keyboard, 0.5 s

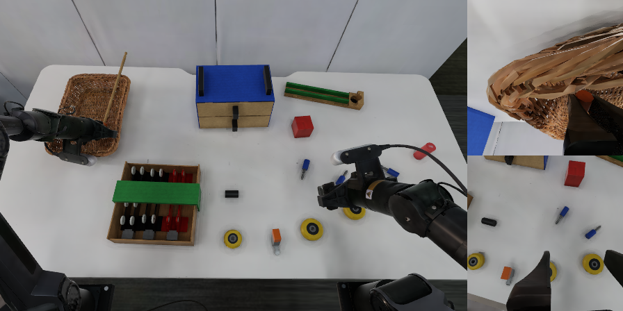R 255 567 231, -13 87 47, 96 0 27, 75. L -369 692 450, 12 85 51, -98 2 20, 17. Camera 733, 3 88 47, 100 -3 0

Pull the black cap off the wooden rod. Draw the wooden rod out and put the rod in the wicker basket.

L> d1 f1 s1 x17
